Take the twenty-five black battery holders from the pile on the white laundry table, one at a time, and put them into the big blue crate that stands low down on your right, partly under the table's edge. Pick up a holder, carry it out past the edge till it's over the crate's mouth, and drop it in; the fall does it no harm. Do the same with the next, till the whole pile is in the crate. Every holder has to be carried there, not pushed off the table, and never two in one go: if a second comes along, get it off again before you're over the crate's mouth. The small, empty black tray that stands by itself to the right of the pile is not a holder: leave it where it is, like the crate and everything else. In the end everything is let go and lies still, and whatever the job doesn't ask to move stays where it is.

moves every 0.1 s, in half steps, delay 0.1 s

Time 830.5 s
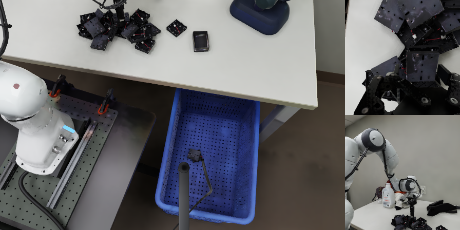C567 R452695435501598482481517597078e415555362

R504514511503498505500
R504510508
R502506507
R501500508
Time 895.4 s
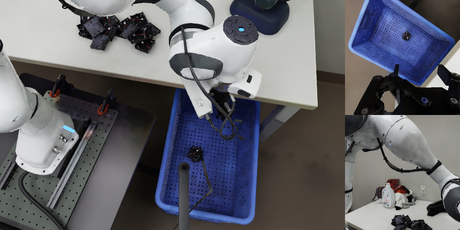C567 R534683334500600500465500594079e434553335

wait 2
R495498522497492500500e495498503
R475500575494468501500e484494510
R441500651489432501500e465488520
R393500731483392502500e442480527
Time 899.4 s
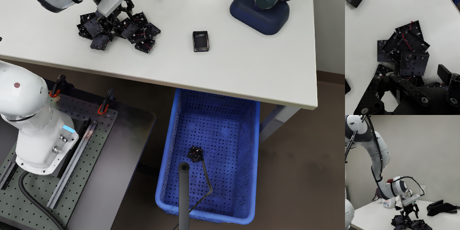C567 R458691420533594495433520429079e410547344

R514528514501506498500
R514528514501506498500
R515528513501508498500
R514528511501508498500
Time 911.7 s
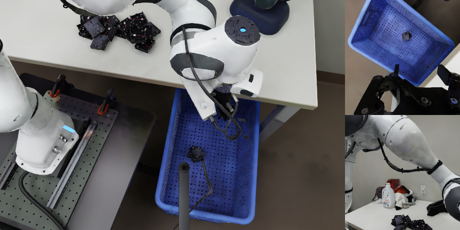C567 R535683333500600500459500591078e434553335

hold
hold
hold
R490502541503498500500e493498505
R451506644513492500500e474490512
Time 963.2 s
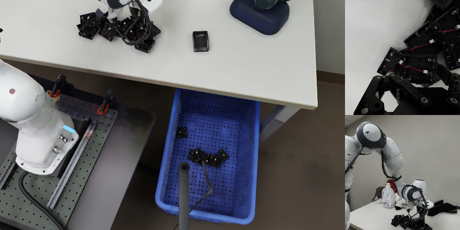C567 R474701422500600502492498600079e421554356

hold
hold
hold
hold
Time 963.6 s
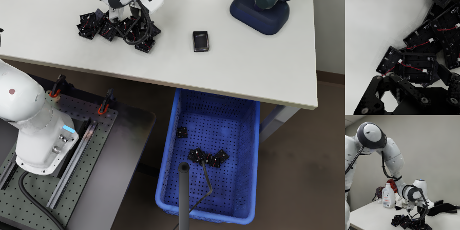C567 R474701422500600502492498600079e421554357

hold
R498500499500502500460
R498500499500502500460
R498500499500502500460
R498500499500502500460
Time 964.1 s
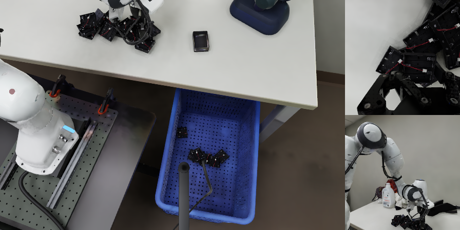C567 R474701422500600502492498600061e421554357

R498500499500502500460
R498498499500502500460
R498454499500502500460
R500408497
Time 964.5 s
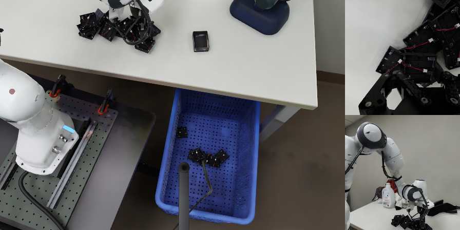C567 R474701423500600502492498600059e421554356

R498390496
R498386493
R495416488
R494450485
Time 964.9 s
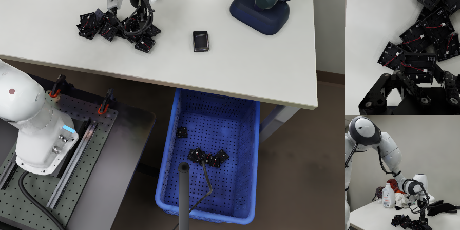C567 R475689424499600504492496600059e418551350

R494476485
R493492484
R494494485
R494494485
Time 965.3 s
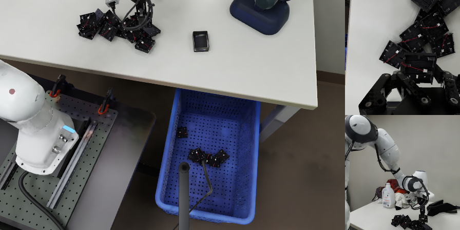C567 R475685424499600504492496600059e416549347

R495494488
R495492491
R495492493
R497494497
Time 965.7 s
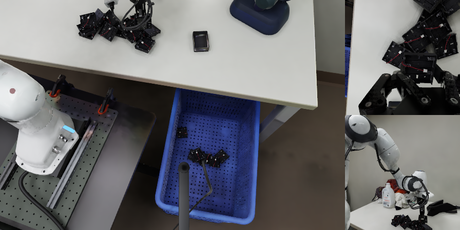C567 R474685422500600502493498600059e416549347

R498496499
hold
hold
hold
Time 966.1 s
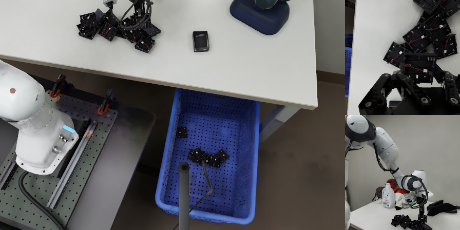C567 R474684422500600502493498600058e416549346

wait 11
R522502489500502500490e507502504
R578504453499508502490e522506502
R653506393499518502490e541510497
R726506316499526504490e563516492
R687506345499518504490e555514496
R701504297499522504490e564518491
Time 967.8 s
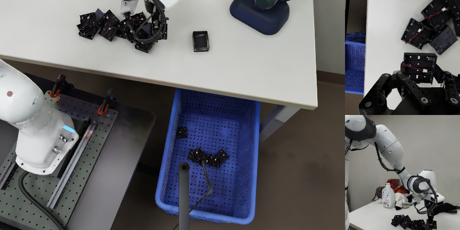C567 R494684405501600501503499600058e420549344

R696504255500524503490e571522483
R647504312502518504490e557518490
R645502264502520501490e562520481
R622498251502520501490e559522476
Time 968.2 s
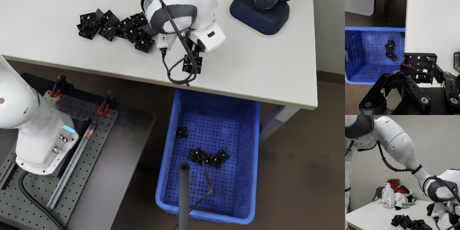C567 R521684370500600500517500599058e428551340

R586500317502514501490e547518484
R571498320502512501490e544518482
R549500374502506501490e535516490
R534502427e527512496
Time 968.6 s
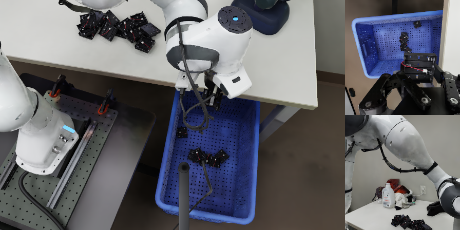C567 R533683337500600499527501596058e433552336

R523504469
R517506498
R514506509
R511504509
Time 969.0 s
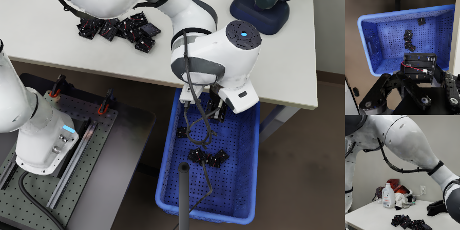C567 R535683329500600499529501596058e435553335

R509504508
R509504505
R506502502
R504502498
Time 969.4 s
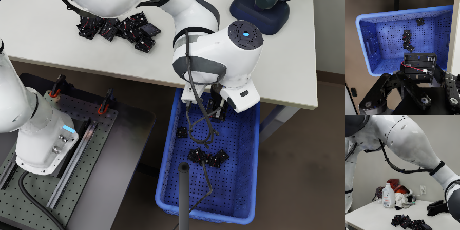C567 R536683331500600500527500596058e436554335

hold
hold
hold
hold
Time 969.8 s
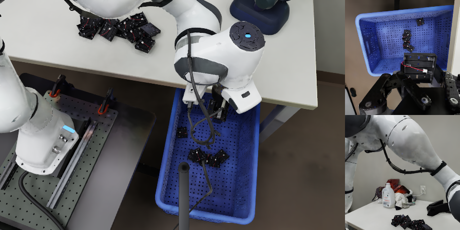C567 R537684330500600500527500596058e437554336

hold
hold
R499496502500500500520
R499494502500502500520
R499494502500502500520
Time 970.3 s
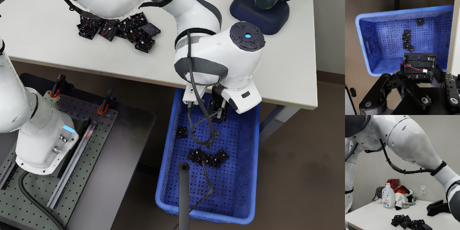C567 R537684330500600500527500596062e437554335

R499494502500502500512
R497496500
R497496500
R497496500
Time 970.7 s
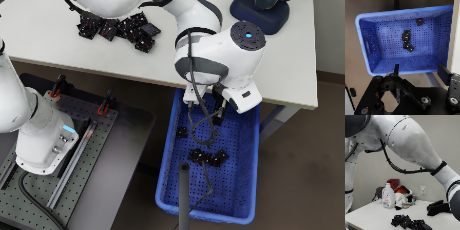C567 R537683330500600500527500596079e437554335

R497496500
R497496500
R497496500
R497496500
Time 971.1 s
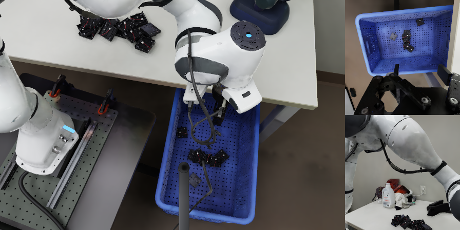C567 R537683330500600500527500596079e437554335

hold
hold
hold
hold
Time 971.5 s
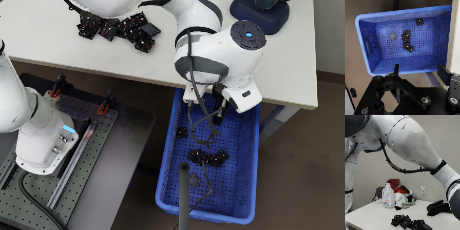C567 R537683331500600501528499596079e436554335

R497502497
hold
hold
hold
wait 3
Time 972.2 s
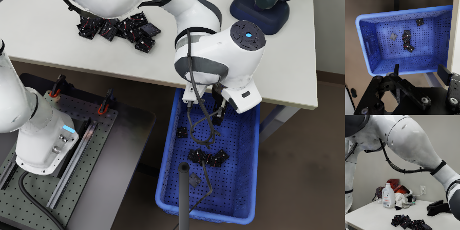C567 R537683330499600500528500596079e436554335

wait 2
R497502554500486500500e495500512
R471512686500450503500e491504542
R413522858502404510500e478508580
R416522817502416510500e482508573
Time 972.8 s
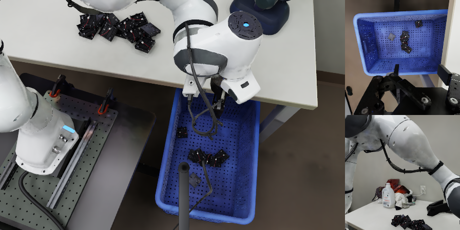C567 R535683343499600500517500599079e435554338

R437518709501442506500e489508551
R383520743499424507500e481512564
R302526803498394512500e465516580
R321524767500408513500e472514572
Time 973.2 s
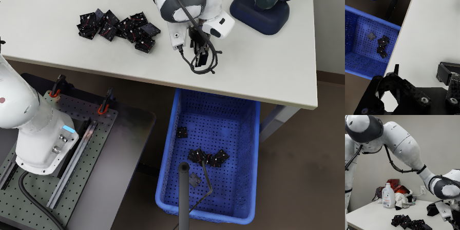C567 R518685388495600500476499597079e430554347

R376518683499438507500e483514556
R364520655499436507500e481516554
R385518618498442509500e486516545
R408516596499454507500e492516538
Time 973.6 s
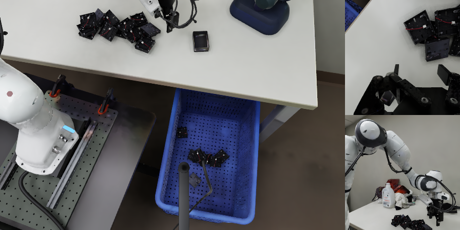C567 R490686422492600497442498581079e424554355

R449516562499472504500
R492516525497486503500
R516516506497492503500
R520516504499494504500
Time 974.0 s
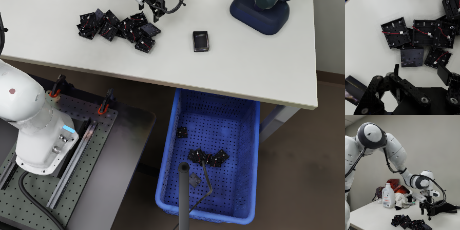C567 R479687431492600496431497572079e422555357

R519516505499494504500
R515514507
R506512508
R497506510
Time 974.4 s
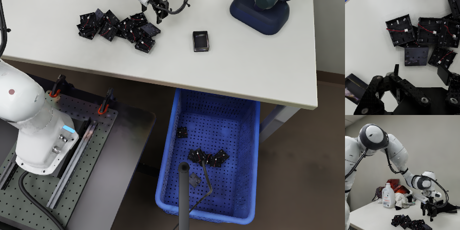C567 R482688430491599494429498571079e423556359

R492500509
R492496506
R494494501
R497496497
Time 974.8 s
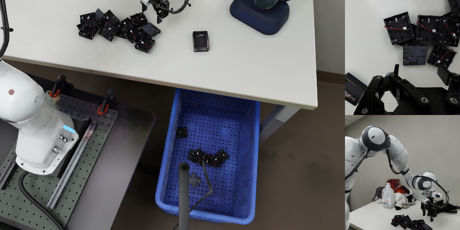C567 R482689432490599495429497570079e424557360

R498496496
R498496496
R498496496
R497496497
R495496496
R495496496
R495496496
R495498496
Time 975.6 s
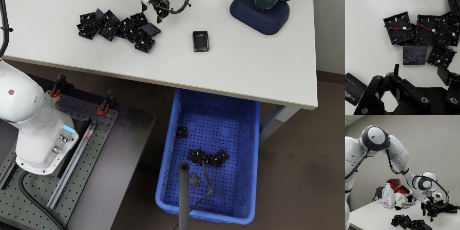C567 R482689432490599495429496571079e424557360

R495500496
R497500497
hold
hold
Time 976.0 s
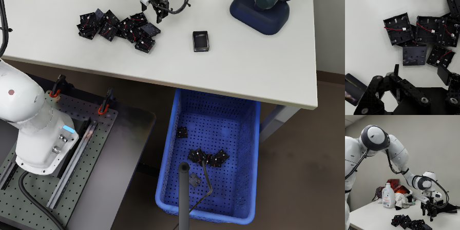C567 R481688431490599495429496571079e424556359

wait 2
R493528496497498500500
R485548493494498498500
R484556492493496499500
R493564496494498498500
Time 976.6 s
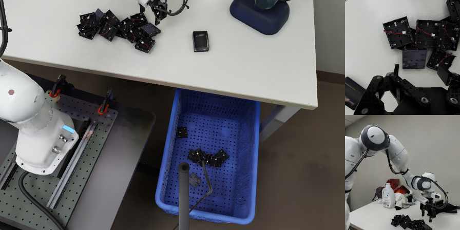C567 R479690430488599494429496570079e424557360

R502562501495498496500
R507558504497498495500
R508552506497498495500
R509546508497498495500
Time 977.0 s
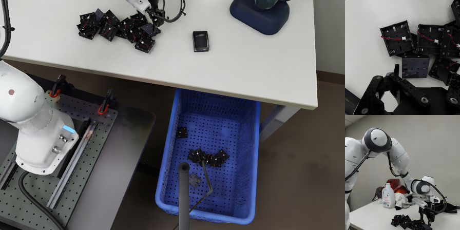C567 R477697428488599491428497570079e425558362

R509540508498498493500
R511534509498498493500
R511532509499498494500
R509534508
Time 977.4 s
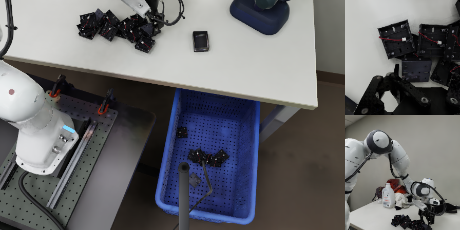C567 R476701428488599490428498569079e426560364

R511534506
R512530507
R512524507
R511518509
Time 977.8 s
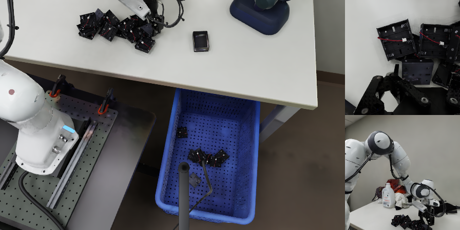C567 R476703428488599490428498569079e426561365

R512516510
R512516510
R512516510
R509514508
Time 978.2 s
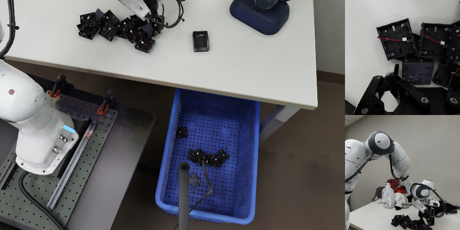C567 R477703428489599491428498569079e426561365

R508512506
R506506505
R507502504
R507498504
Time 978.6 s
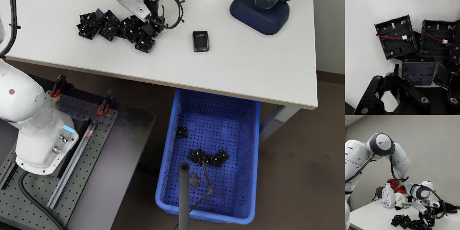C567 R477705429490599491427499569079e427562367

R504496501
R503498500
R501498496
R498500496
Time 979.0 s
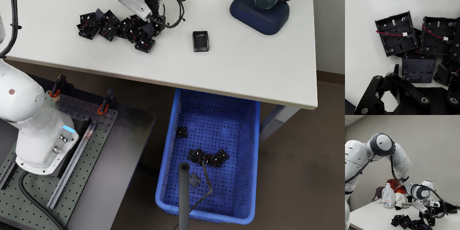C567 R478705430490599491427499568079e427562367

R498500496
R497500497
R497500497
R497498497
R497498497
R497498497
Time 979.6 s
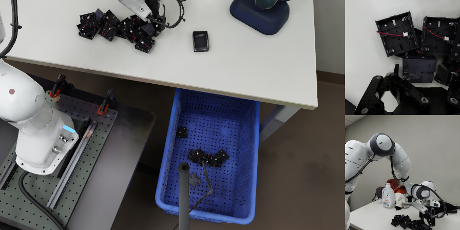C567 R478705429490599491427500569079e427562367

R497498497
hold
hold
hold
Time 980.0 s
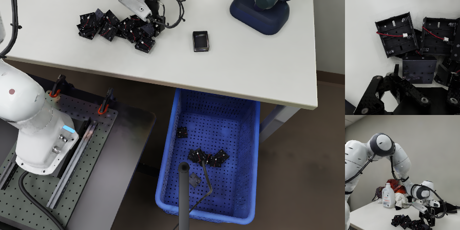C567 R478705429490599490428500569079e427562367

hold
R500498500500500500460
R500498500500500500460
R500498500500500500460
R500498500500500500460
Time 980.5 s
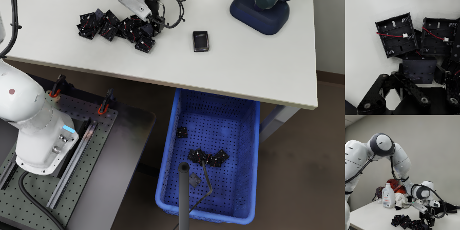C567 R478705429490599490428500569063e427562367

R500498500500500500460
R500498500500500500460
R502452501500500500460
R503406503
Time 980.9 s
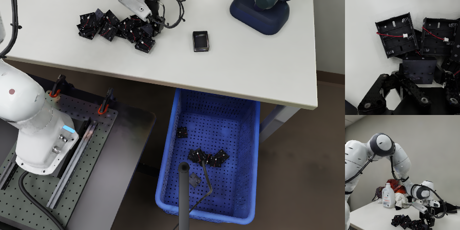C567 R478705429490599490428500569063e426562366

R502390504
R500392503
R496428499
R495464496
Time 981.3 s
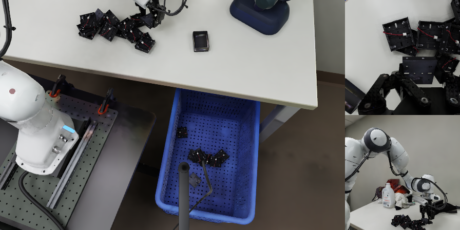C567 R479690430490599490428500569063e424558361

R494492495
R495504493
R495506496
R495506496
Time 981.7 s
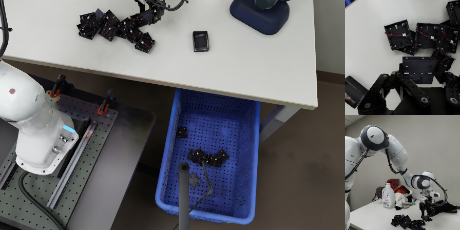C567 R479688430490599490428500569063e423556360

R497504497
hold
hold
hold
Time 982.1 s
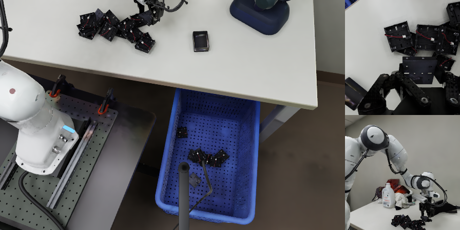C567 R478689429490599489428500569063e423556359

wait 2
R544498472503506497490e509498492
R645496384507524495490e534496468
R760488247509546492490e562494434
R727490268509538495490e556494438
